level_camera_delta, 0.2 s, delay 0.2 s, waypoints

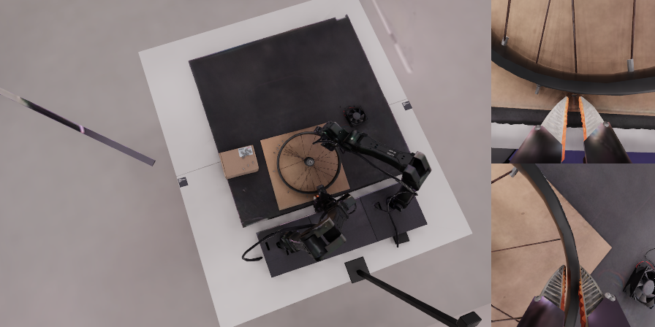R 385 1198 362, -14 92 38, 51 -26 82, 14. L 355 1286 68, -16 91 39, 94 3 33, 13. Camera 1303, 0 98 19, 100 0 0

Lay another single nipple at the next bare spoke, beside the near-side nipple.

R497499500499500500495 L506470485499501498507
